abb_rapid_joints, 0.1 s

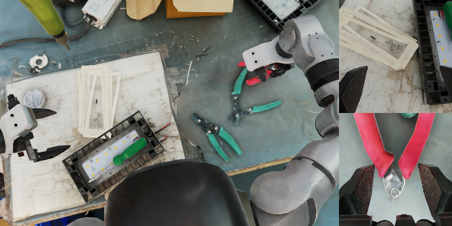R joints -56 -69 53 31 -5 -2 75, 286 -307 19, 1 0 -100, 100 3 1, 45. L joints -46 100 -64 7 -62 -10 -69, 229 214 93, 12 -73 -68, -96 -27 11, 82. Camera 93 0 663, 20 -5 -98, -23 -97 0
T_ROB_R: MoveAbsJ [-55.7,-68.7,53.0,31.3,-4.7,-2.5,75.1], vmax, fine, tool0;
T_ROB_R: g_MoveTo 45.4;
T_ROB_L: MoveAbsJ [-46.5,99.9,-64.2,7.1,-62.1,-9.5,-69.1], vmax, fine, tool0;
T_ROB_L: g_MoveTo 81.7;

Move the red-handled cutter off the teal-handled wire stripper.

T_ROB_R: MoveAbsJ [-55.2,-67.3,53.7,32.6,-5.1,-2.6,74.3], vmax, fine, tool0;
T_ROB_R: g_MoveTo 0.0;
T_ROB_L: g_MoveTo 82.2;
